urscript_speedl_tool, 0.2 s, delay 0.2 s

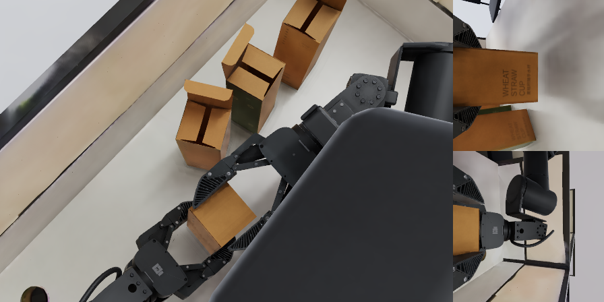R -19 609 22, -74 24 -63, -65 0 76, 66. L -18 738 23, 63 56 54, -65 0 76, 66. Camera 856, 0 98 19, 100 0 0

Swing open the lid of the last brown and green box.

speedl(in_tool([0.011, -0.001, -0.029, -0.02, 0.40, 0.02]), a=5) # right
rq_move(113) # right
speedl(in_tool([-0.005, -0.001, 0.002, 0.00, -0.02, 0.01]), a=5) # left
rq_move(124) # left
